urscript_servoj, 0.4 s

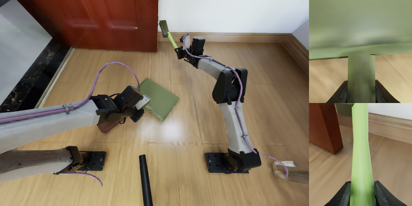R joints 11 161 137 5 -17 -5, 716 -159 108, 83 47 -31, 49 -87 -2, 23. L joints -49 92 52 -26 -2 -5, 240 88 76, 30 -28 -91, -69 -73 0, 24. Camera 64 3 567, 42 1 -91, 1 -100 0
servoj([0.1943, 2.8148, 2.3925, 0.0891, -0.3045, -0.0880]) # right
rq_move(189) # right
servoj([-0.8473, 1.6097, 0.9085, -0.4464, -0.0363, -0.0852]) # left
rq_move(186) # left

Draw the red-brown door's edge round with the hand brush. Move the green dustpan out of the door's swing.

servoj([0.1943, 2.8148, 2.3925, 0.0928, -0.3045, -0.0880]) # right
rq_move(255) # right
servoj([-0.8405, 1.6674, 0.8413, -0.2393, 0.0044, 0.0141]) # left
rq_move(255) # left
